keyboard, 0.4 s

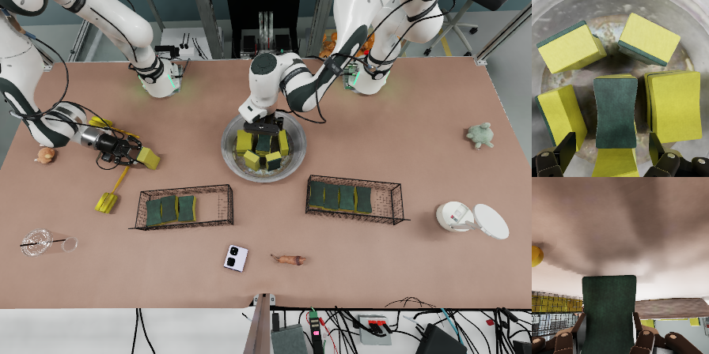R -546 880 409, 88 41 -25, 28 -1 96, 51. L -17 800 488, -2 100 3, -99 -2 14, 78. Camera 931, -1 94 34, 100 1 0

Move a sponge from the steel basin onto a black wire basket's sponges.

R> d40 r51 s33 i1 q17 j14 x40 L> d1 r1 x1
